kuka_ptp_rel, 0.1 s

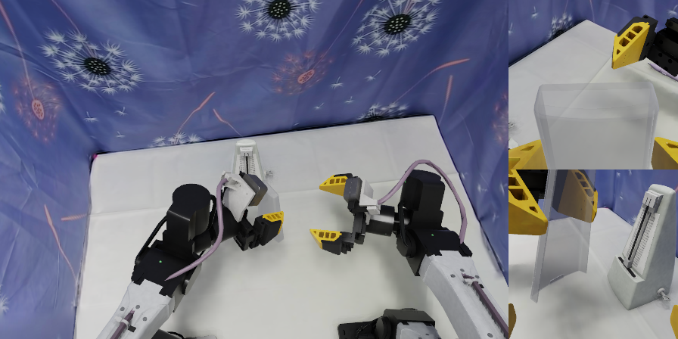R joints -7 62 29 -12 -72 -41, 242 -100 178, 33 92 -22, 94 -35 -5, 93. L joints -25 61 33 2 35 1, 254 5 198, 42 -84 -35, -83 -51 22, 60. Camera 39 46 796, 44 -3 -90, -8 -100 -1

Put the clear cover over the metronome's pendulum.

R: PTP_REL {A1 -0.96, A2 -2.76, A3 -2.81, A4 4.31, A5 2.12, A6 2.65}
R: GRIP(93.7)
L: PTP_REL {A1 -2.06, A2 0.18, A3 -0.06, A4 0.17, A5 -5.93, A6 -1.31}
L: GRIP(54.9)
